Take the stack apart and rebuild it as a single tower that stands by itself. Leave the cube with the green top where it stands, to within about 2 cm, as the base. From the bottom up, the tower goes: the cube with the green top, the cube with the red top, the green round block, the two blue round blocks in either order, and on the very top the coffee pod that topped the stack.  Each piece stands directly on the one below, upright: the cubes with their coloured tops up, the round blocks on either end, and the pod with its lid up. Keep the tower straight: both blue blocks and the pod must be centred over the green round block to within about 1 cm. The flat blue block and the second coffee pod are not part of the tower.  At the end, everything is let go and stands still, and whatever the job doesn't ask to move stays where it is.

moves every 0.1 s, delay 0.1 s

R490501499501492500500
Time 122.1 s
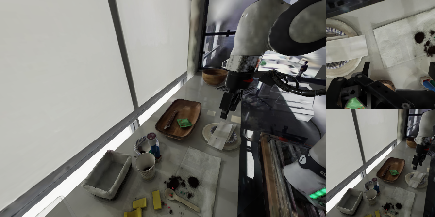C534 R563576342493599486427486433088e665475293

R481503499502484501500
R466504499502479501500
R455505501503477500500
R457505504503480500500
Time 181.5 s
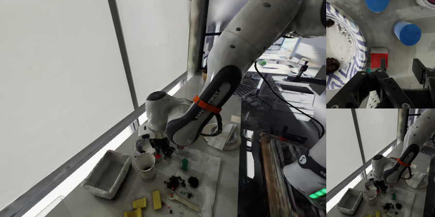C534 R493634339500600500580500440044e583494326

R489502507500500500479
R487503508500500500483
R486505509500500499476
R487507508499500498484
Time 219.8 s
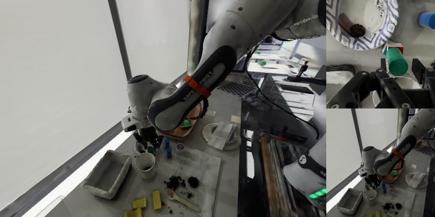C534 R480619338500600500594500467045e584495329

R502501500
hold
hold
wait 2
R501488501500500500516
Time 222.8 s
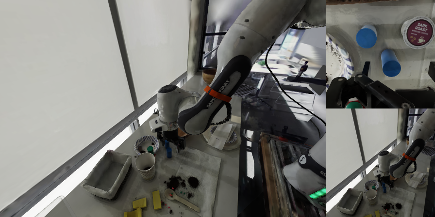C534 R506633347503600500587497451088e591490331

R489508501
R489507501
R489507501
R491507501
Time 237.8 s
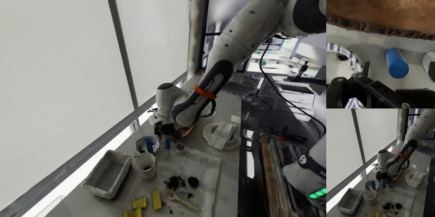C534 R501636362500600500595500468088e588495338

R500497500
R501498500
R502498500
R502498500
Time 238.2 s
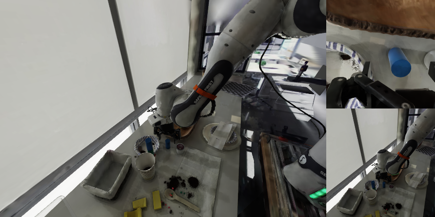C534 R501635362500600500595500467088e588495338

R502498500
R502498500
R502498500
R502498500
R502498499
R502498499
R502499499
R503500499
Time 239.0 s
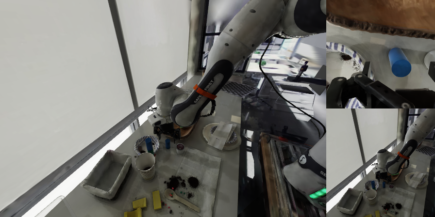C534 R501635362500600500594500467088e588495338

R503500499
R503500499
R503500499499500499460
R502500499499500500460
R502500499499500500460
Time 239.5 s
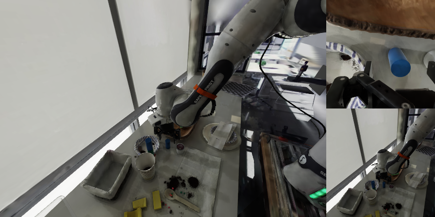C534 R501635362500600500594500467075e588495338

R501500500499500500460
R500499500500500500460
R500499500500500500460
R500500500500500500460
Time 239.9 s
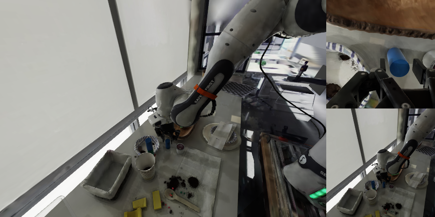C534 R501635362500600500594500467037e589495338

R500500500499500500463
R500500500499500500471
R500500500499500500471
R500500499499500500471
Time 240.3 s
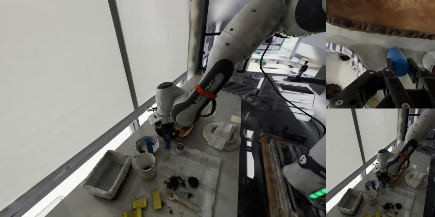C534 R501635362500600500594500467029e589495338

hold
R499500498
R499500498
R499500498
R498487498
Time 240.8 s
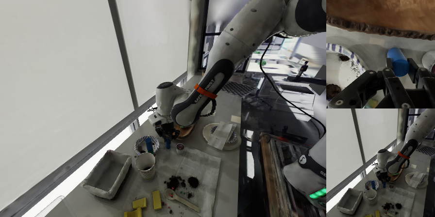C534 R502635362501600500594499467029e589494338

R497473498
R492452493
R488435488
R481425481
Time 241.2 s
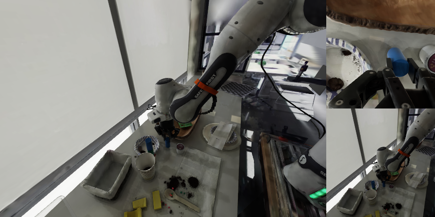C534 R500626360501600499594499466029e592491335

R477422476
R474424473
R472427472
R470431472
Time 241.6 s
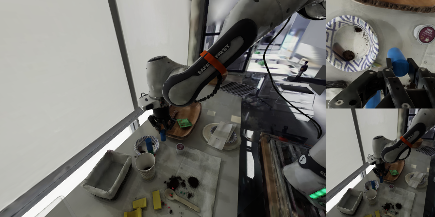C534 R493600351501600499595499469029e598483328

R469433472
R467445472
R465456471
R471481479500503500490
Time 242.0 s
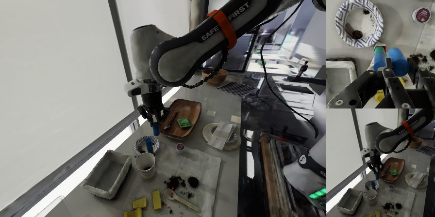C534 R486582341500600500595500470029e599481324

R477501487500503500490
R482515495500503500490
R484521500500503500490
R484520502500503500490
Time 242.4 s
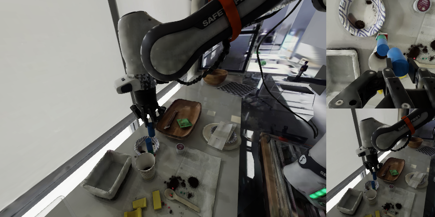C534 R485582338502600499595498470029e598482323

R483517503501503501490
R482515504502503502490
R482515505502503503490
R482514505502502503490
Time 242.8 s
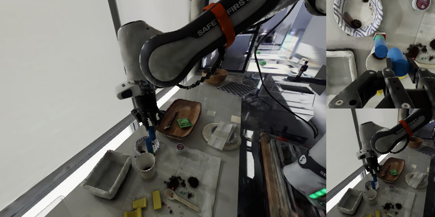C534 R485586337503600498595496469029e597483324

R482512506502502503490
R483510506503502503490
R483508507503502503490
R483507507503502503490
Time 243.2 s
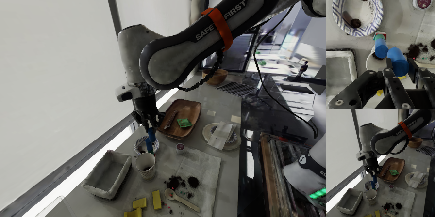C534 R485587337503600497595496469029e596484324

R483507507503502503490
R483507507503502503490
R486506506503502503490
R490505504
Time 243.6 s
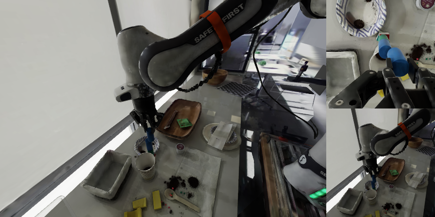C534 R482588338501600499595499468029e595484324

R494503503
R498500502
R500498501
R501498500
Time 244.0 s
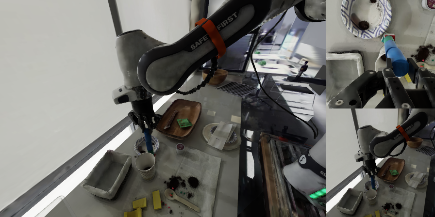C534 R480589338500600500594500467029e593485325

R502498500
R503499499
R503499499
R503499499
R503499500
R503499500
R503499500
R503499500500500499516
R503499500500500499516
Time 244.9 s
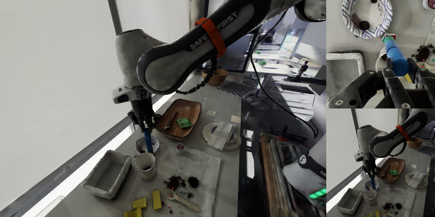C534 R480589338500600500594500467029e593485325

R503499500500500499516
R503499500500500499509
R503499500
R503499500
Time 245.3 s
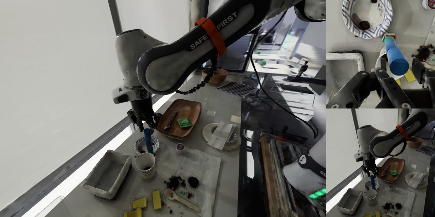C534 R480589338500600500594500467045e593485325

R503499500
R503499500
hold
hold
hold
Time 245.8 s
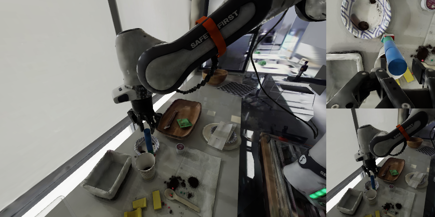C534 R480589338501600500594500467045e594485325

R500488500499500500511
R500475500499500500511
R512461504499500501519
R522452508499500501511
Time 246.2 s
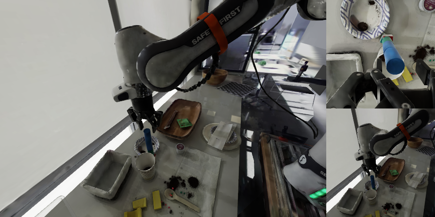C534 R482583340501600502594500466061e597483323

R531472510498499501520
R537497510498499501511
R541521509497498500510
R529525505497498501500
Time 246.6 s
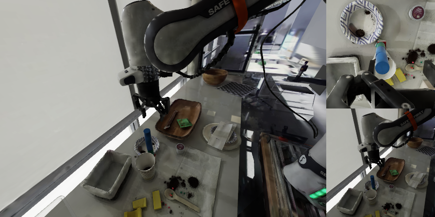C534 R491578343503600502594498465077e603479321

R521532504497498503511
R516535504497498504511
R516540504498498504508
R512531503498498504500
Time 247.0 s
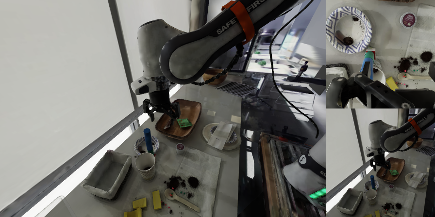C534 R498588346504600502594497466088e605478321

R512532504498498504500
R512533505498498504500
R515538506498498504500
R510531505498498504500
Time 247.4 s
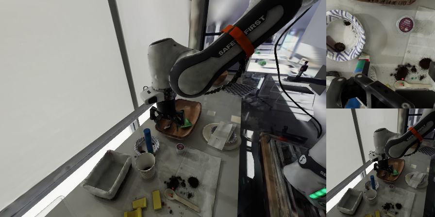C534 R505599347504600501594497466088e606478322

R511533506499498504500
R510536506499498504500
R512542508499498504500
R507535507499498503500
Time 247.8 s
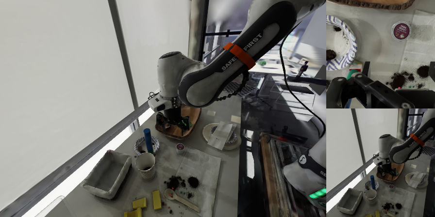C534 R511608349503600500594497465088e605478323

R507538508499498503500
R507540509500497503500
R509544510500497504500
R510547510500497503500
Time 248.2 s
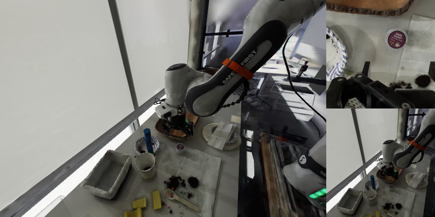C534 R515617350503600501594497465088e604480326

R508545508499498503500
R504540507499498503500
R498529505499498503500
R495525504500498503500
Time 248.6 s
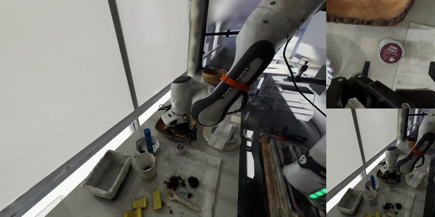C534 R520628352504600500594497465088e600482329

R493522504500498504500
R493521504500498504500
R494520503500498503500
R494519502500499503500
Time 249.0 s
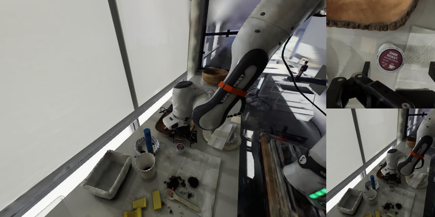C534 R521632353503600500594497466088e599484331

R492517502500499503500
R491517501500499503500
R491517501500499503500
R491516501500499503500
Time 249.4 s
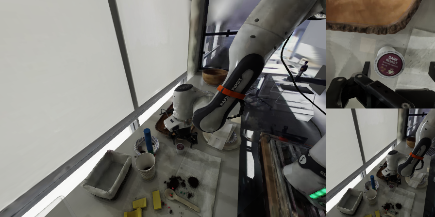C534 R522635353503600500594497467088e597485332

R490513501500500503500
R490510501500500503500
R489508501501500503500
R489507501501500503500
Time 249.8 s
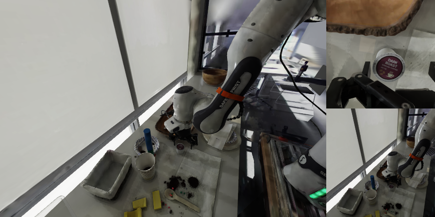C534 R522637353503600500594497467088e596486333

R489506500501500503500
R490506500
R493505500
R495503502
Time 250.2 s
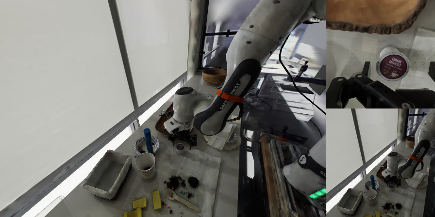C534 R520638353501600500594499467088e595487333

R497501502
R498500502
hold
hold
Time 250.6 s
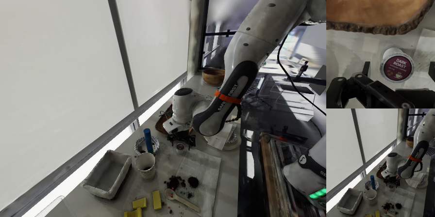C534 R519639353500600500594500467088e594488334

hold
hold
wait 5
R500499499500500500482
R499499500500500500482
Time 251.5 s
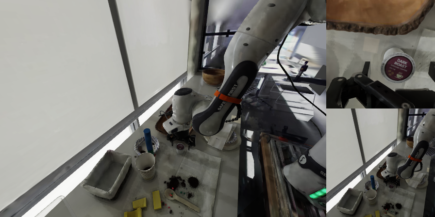C534 R519639353500600500594500467080e594488334

R499499500500500500460
R499499500500500500460
R499499500500500500460
R499499500500500500460
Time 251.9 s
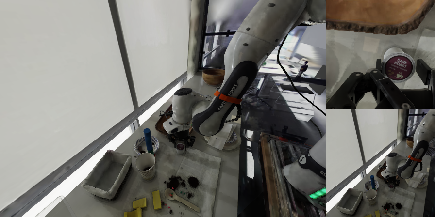C534 R519638353500600500594500467050e594488333

R500499500500500500460
R500499500500500500460
R500499500500500500460
hold
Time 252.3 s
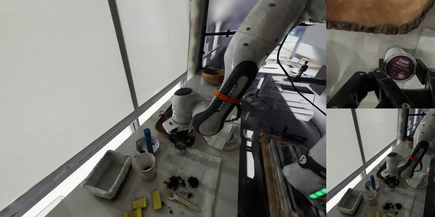C534 R518638353500600501594500467050e595487333

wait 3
R499487500
R498474499
R493453496
R490435494
R484424490
R480420487
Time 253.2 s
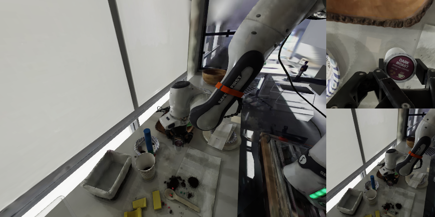C534 R513622352500600502594501466050e600482328

R477422485
R476425484497498499490
R474428484497498499490
R472430483496498499490
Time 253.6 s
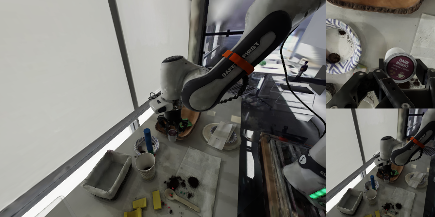C534 R504599349500600503594502466050e606478322

R471431482496498499490
R470431482496498499490
R467434481496499499490
R464437480496499499490
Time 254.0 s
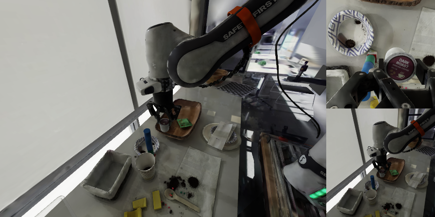C534 R495578346500600504594502467050e607477320

R462457478495500499490
R462477479495500499490
R463496481495500499490
R472507487495500498490
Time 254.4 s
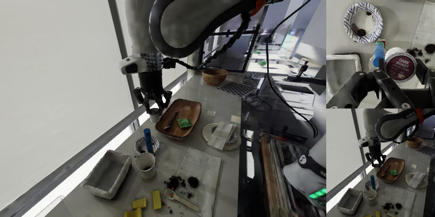C534 R487568341498600503594503467050e605478320

R479515492496500498490
R485517496497499498490
R488517497
R489515496
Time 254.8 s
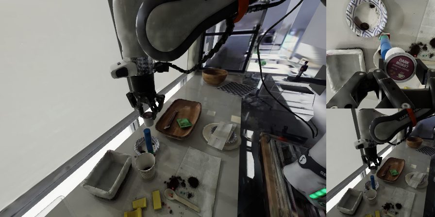C534 R483571340500600501594501467050e600481321

R490513496
R491512496
R491512497
R492513497
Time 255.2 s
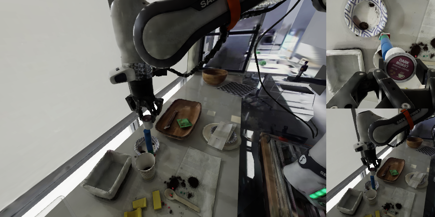C534 R482574339501600501594499467050e598482322

R492512498
R491510498
R491507498
R492505498
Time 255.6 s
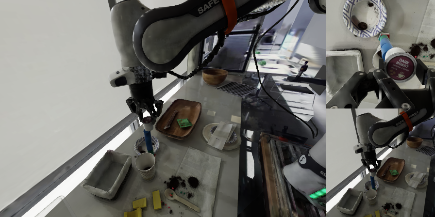C534 R482576339502600500594498467050e597482323

R492504498
R492504498
R493504498
R495504498
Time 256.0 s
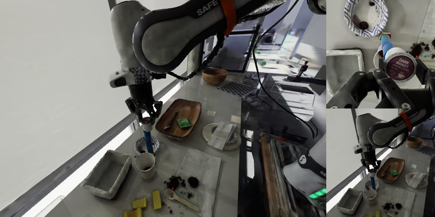C534 R481577339501600500594499467050e597483323

R497502499
hold
hold
hold
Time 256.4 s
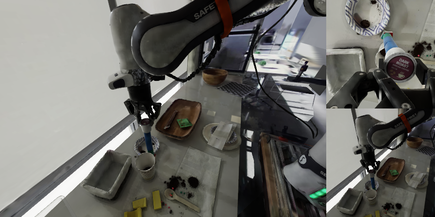C534 R480577338500600500594500467050e596483323

hold
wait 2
R502500500500500500516
R501500500500500500516
R501500500500500500516
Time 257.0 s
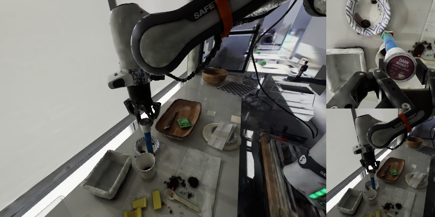C534 R480577338500600500594500467060e596483323

R501500500500500500510
hold
hold
hold
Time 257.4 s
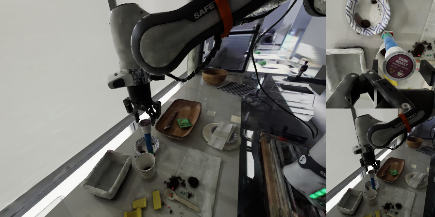C534 R480577338500600500594500467066e596483323

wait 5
R502489500500500500512
R503478500500500500512
R507464499500500500519
R512452498500500499510
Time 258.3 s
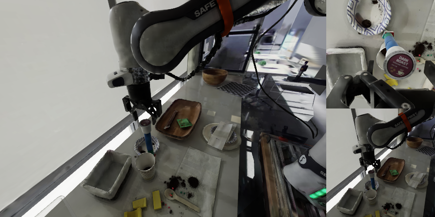C534 R479574339499600500594501467078e597482323

R518451496499500498509
R521454494
R518469494
R514482494498499498500
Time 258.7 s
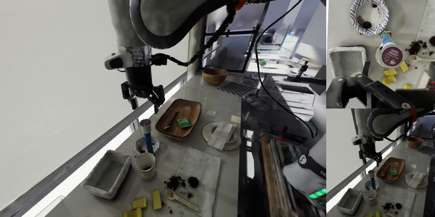C534 R483561339499600502594502466088e601480320

R510493495497499498500
R508499495497499498500
R508500496497499498500
R507500496497499498500
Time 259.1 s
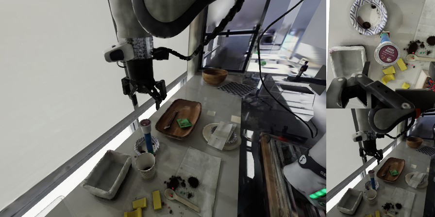C534 R484560338499600502594502467088e603479320

R506499497497500498500
R504499498
R503498498
R501498499
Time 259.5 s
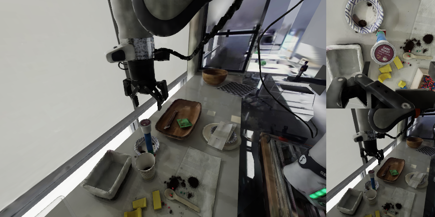C534 R485560338501600499594499467088e603479320

R500497499
hold
hold
hold
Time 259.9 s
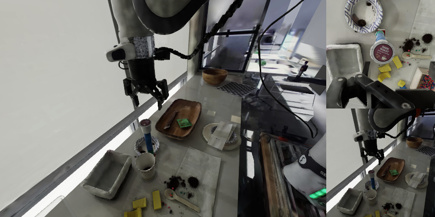C534 R485560337501600500594499467088e603479320

hold
hold
hold
hold
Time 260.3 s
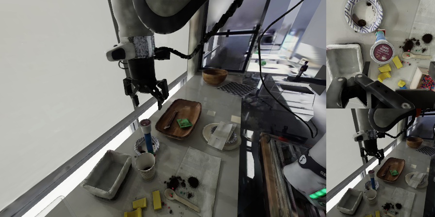C534 R485560337501600500594499467088e603479320

hold
hold
hold
hold
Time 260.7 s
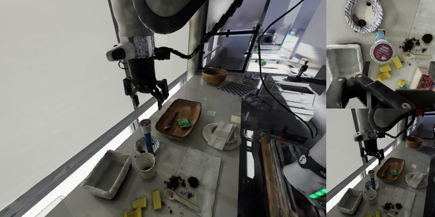C534 R485560337501600500594499467088e603479320

hold
hold
hold
hold
